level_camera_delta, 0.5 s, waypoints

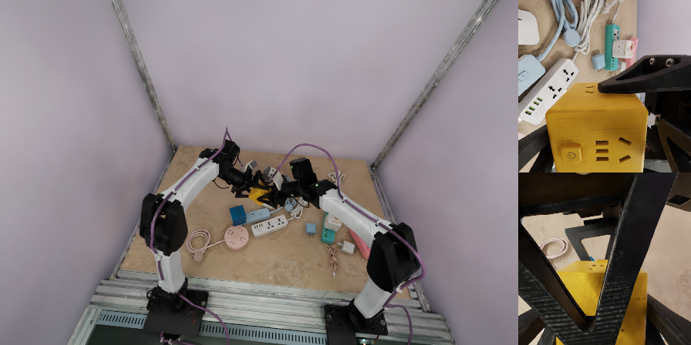R 35 652 440, -81 54 23, 31 5 95, 60. L 20 646 441, 80 59 -13, 57 -81 -15, 85. Camera 871, 2 77 64, 100 -3 0

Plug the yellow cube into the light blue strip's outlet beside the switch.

R500500500500500500459 L497508503500498502501
